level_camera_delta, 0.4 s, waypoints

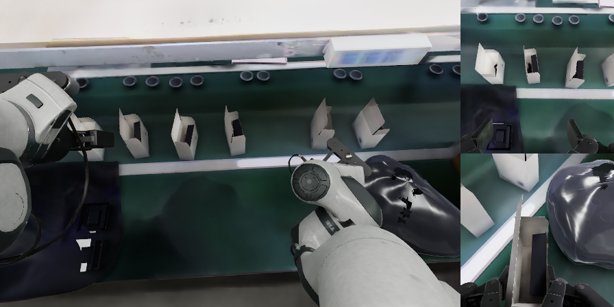R 298 746 296, 45 82 35, 63 -1 -78, 47. L -293 480 268, -2 89 45, 100 0 6, 89. Camera 852, 0 89 45, 100 0 0

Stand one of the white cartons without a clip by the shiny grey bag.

R505500505503502498499 L500500500500499500500
